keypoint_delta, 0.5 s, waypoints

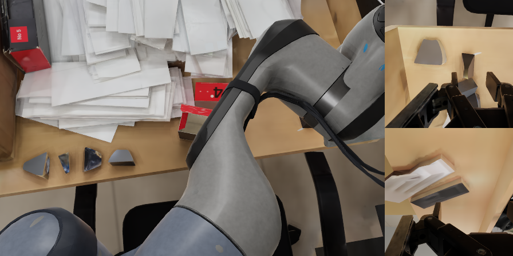R 445 458 410, -6 86 50, -99 2 -15, 87. L 215 777 290, -3 100 7, -98 -1 -18, 43. Camera 861, -4 95 31, 100 5 0

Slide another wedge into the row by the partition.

R500500500496500499504500501 L506510505490495506480501510
